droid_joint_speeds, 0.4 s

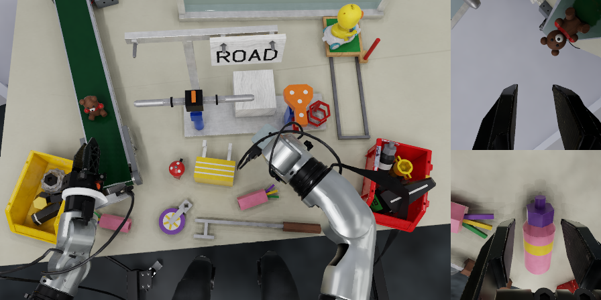R joints -89 -35 71 30 61 88 21, 322 -125 39, 8 -7 -99, 69 -72 11, 41. L joints -2 78 -7 -22 63 16 -13, 345 266 160, 99 2 -16, -13 71 -70, 28. Camera 138 14 821, 28 0 -96, -2 -100 0

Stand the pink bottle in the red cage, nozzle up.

[-0.06, 0.00, 0.32, 0.11, 0.35, -0.24, -0.15, 0.50, 0.00, 0.00, 0.00, 0.00, 0.00, 0.00, 0.00, 0.66]
